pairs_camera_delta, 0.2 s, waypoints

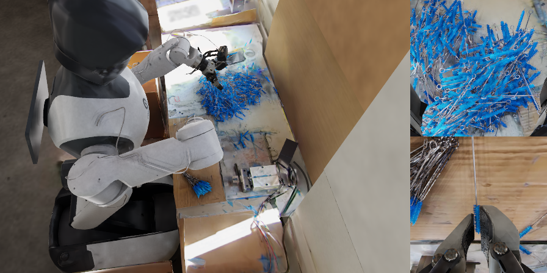R -25 120 1305, 0 55 83, -14 -83 54, 5. L 88 -267 1386, 80 41 44, -14 84 -53, 120. Camera 1202, 0 -55 -84

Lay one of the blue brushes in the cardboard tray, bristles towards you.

R: position x=+1 y=-2 z=-4 rotation rx=+0.0 ry=+0.0 rz=-0.2 grip=-4
